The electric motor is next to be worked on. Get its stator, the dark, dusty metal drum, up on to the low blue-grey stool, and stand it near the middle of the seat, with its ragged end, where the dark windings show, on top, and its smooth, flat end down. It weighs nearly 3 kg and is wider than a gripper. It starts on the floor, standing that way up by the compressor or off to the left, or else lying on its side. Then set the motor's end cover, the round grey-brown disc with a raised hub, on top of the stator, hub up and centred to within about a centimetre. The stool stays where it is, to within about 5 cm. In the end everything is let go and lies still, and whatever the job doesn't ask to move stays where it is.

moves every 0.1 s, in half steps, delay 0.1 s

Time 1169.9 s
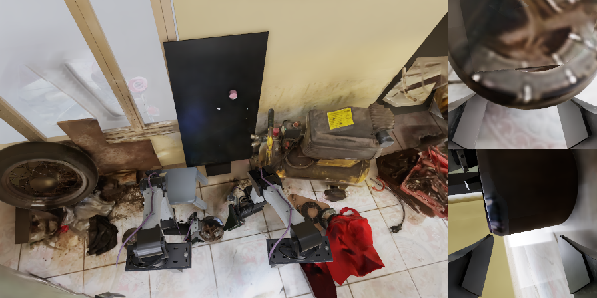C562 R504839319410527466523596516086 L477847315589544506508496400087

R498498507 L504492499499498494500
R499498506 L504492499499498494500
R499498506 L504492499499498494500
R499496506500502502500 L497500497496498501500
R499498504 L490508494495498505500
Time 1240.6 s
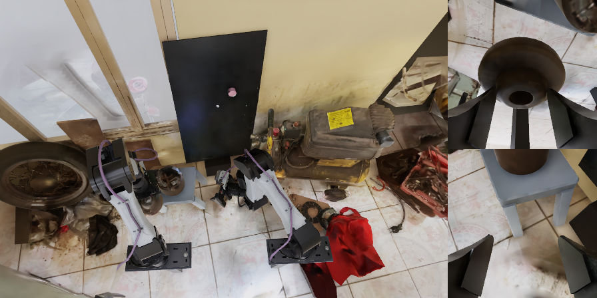C562 R489800355410538523527505596087 L425773334497600505593501536067

L498470511
L499480504
L501492496
L504500491
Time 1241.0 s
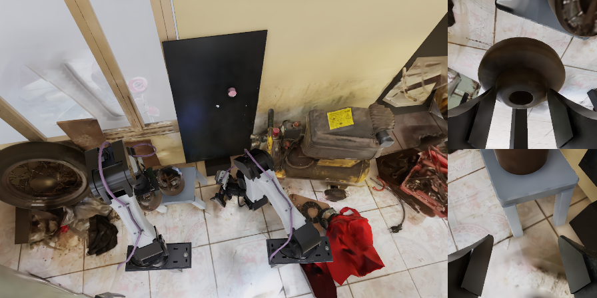C562 R489800355410538523527505596087 L424769336496600507593501537067

L502502493
hold
hold
hold
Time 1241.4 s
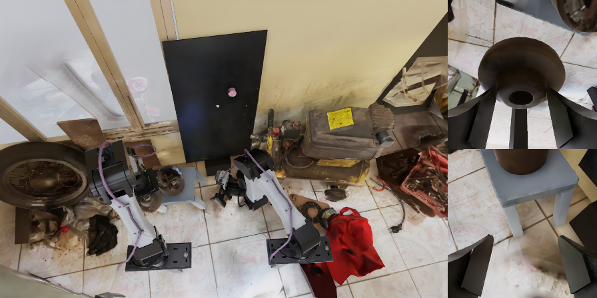C562 R489800355410538523527505596087 L425769335497600506593501537067

L520504522502490500490
L541508543502480500490
L537508542502480500490
L544514547500472498490
L548526538493464498490
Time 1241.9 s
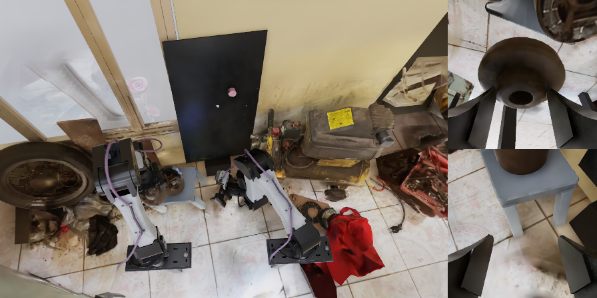C562 R489800355410538523527505596087 L430768344495599511590500543067

L538528520491470496490
L549528525491470496490
L547526524491466496490
L538526522491470498490
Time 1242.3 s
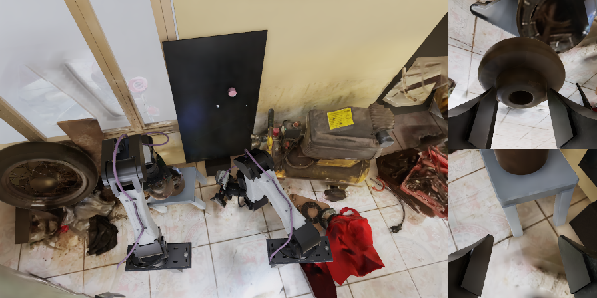C562 R489800355410538523527505596087 L437769351495599509584500555067

L538526520493474498490
L532526513491474498490
L527526510491476498490
L525526508491480498490
